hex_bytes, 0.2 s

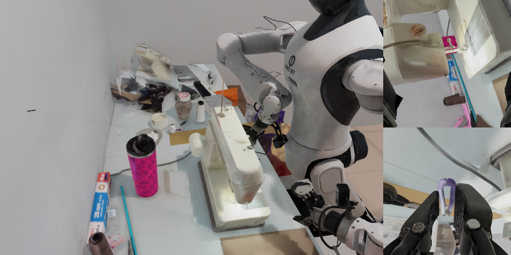R 264 740 926, -25 95 18, -67 -3 -75, 15. L 317 663 529, -55 27 79, 16 96 -22, 110. Camera 819, 0 58 81, 100 0 0

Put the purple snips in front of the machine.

9128437DB8917ED993FFF800800800800800800151
